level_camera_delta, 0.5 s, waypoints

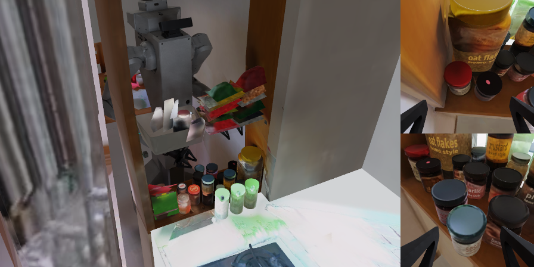R -44 1270 1557, 87 33 -36, -38 0 -92, 67. L 202 1157 1668, 38 61 -70, -87 -1 -49, 89. Camera 1374, 0 56 83, 100 0 0

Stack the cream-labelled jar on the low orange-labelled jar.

R529528499500501500499
